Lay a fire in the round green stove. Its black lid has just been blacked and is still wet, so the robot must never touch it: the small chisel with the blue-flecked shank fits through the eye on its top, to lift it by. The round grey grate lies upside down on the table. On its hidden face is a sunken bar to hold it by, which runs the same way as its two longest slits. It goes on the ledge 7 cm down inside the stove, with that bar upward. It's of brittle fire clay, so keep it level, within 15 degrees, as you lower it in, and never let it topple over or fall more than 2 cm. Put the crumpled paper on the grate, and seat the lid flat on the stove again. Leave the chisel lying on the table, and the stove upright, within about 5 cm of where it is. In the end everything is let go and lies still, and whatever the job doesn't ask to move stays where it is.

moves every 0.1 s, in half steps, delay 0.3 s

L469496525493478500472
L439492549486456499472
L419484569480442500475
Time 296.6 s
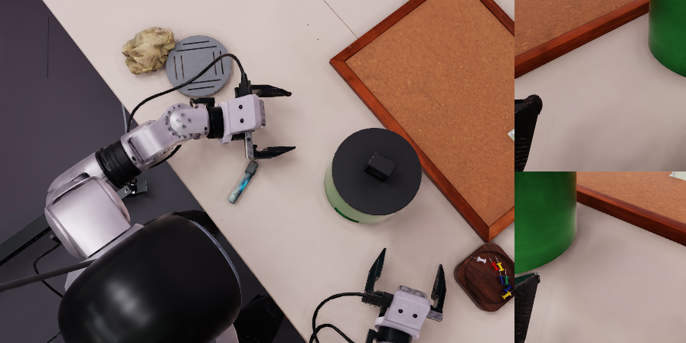C578 R562723263532521592595491469082e509707194 L516720317594531512508513401082e435706284

L417480575480440503488
L418482574478440509494
L418488571474442515500
L424494566469446522500
L430502561467448525500
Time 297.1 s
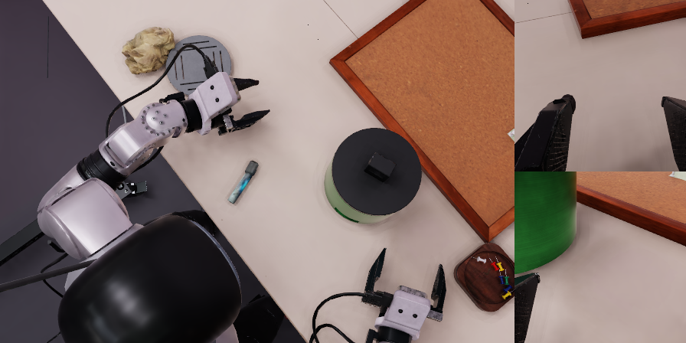C578 R562723263532521592595491469082e509707194 L503718328585535539541502409046e433706281

L435512554465450531500
L437520548461452536500
L439528542455454537500
L453528530452462532500
L468524526452462524500
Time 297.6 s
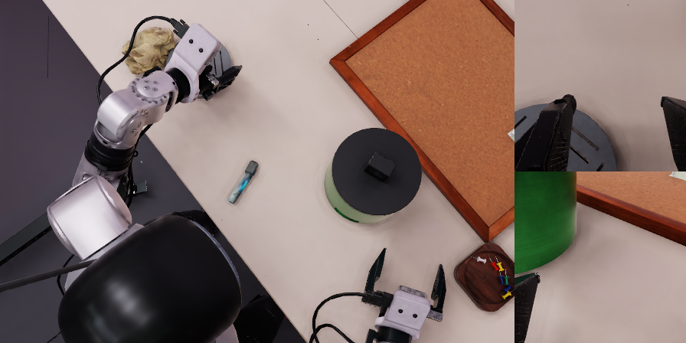C578 R562723263532521592595491469082e509707194 L490715344557556560575495434045e443706290

L471526529454460526500
L480522517470472517500e493456537
L492514504484488508500e491478516
L497506498495498504500
hold
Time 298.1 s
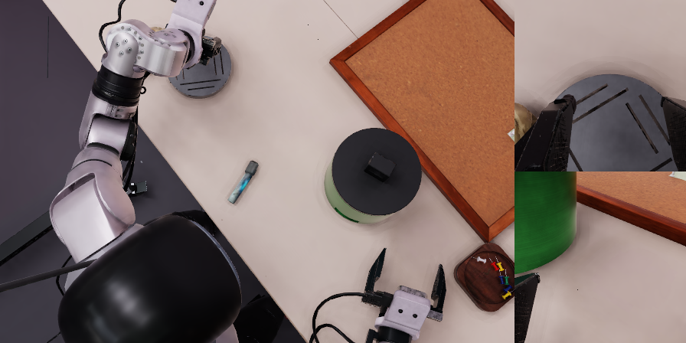C578 R562723263532521592595491469082e509707194 L480719353520584550593500464045e447696305

L500496503
L499494504
L499492504
L499492504
L499494504
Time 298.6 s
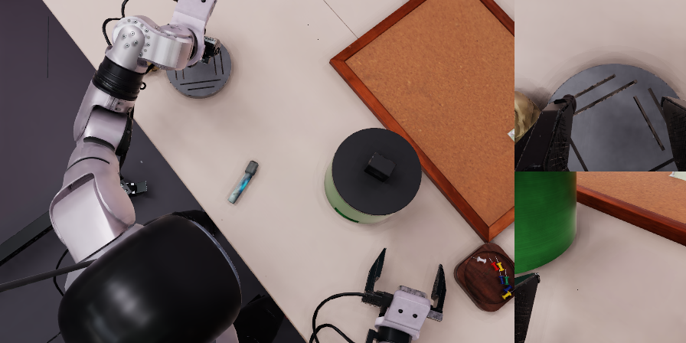C578 R562723263532521592595491469082e509707194 L480721353518586548594501465045e446694307

L499494504
L499494504
L499494504
L499494504
L501494506
L500496503
L500498503
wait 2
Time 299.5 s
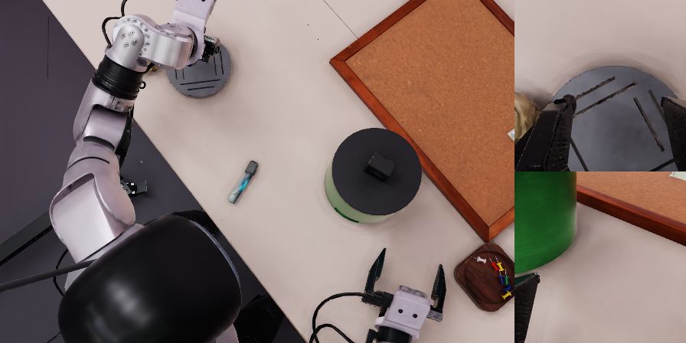C578 R562723263532521592595491469082e509707194 L480720353518586548594501465045e446694307

hold
L498498503
hold
L507514525
L516530549
L507532548
L497544538500496507500e498480513
L504548535e496480512
L504548528
L500550513
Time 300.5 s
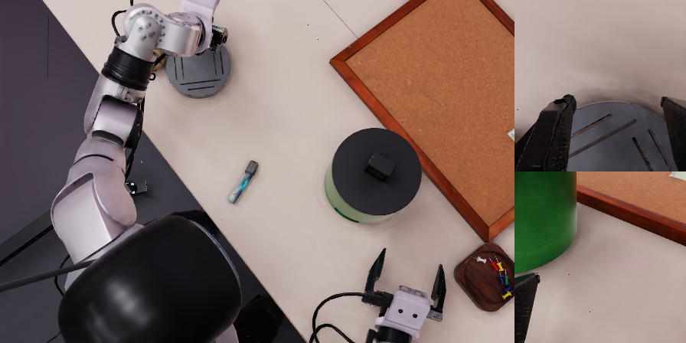C578 R562723263532521592595491469082e509707194 L483725360519586548593499464045e450692309

L498526506
L499512502
hold
hold
L494504488
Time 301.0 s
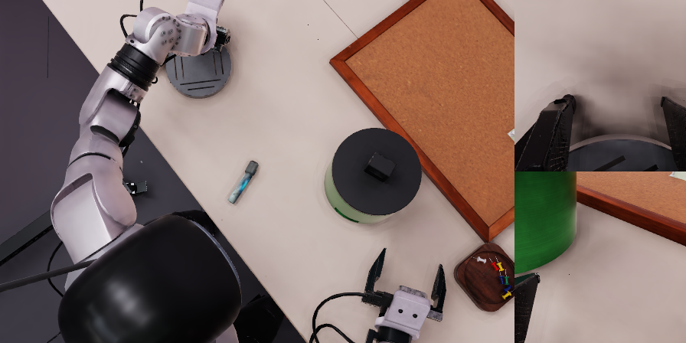C578 R562723263532521592595491469082e509707194 L483733363517586548594500465045e449691310

L489504477
L483502460500494500500
L480504446497488500500
L478502439498486499500
L476500438497488498500
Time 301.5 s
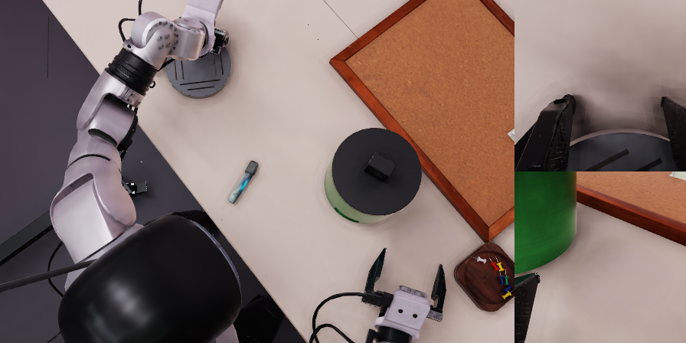C578 R562723263532521592595491469082e509707194 L482733361517585550594501467045e448693308

L478500436497490500506
L479500435497492500506
L482500434498492499508
L483500433498492499505
L486500435498494499505
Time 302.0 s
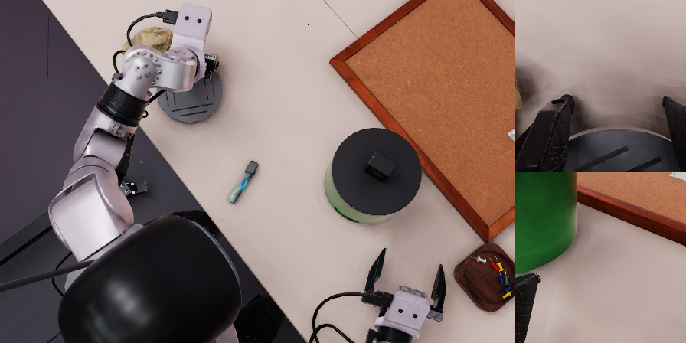C578 R562723263532521592595491469082e509707194 L477733349511585552598500478049e444702299

L488500436498494499500
L492500457e471502476
L497500460500498500500e465494484
L499500462498498499500
L499502457
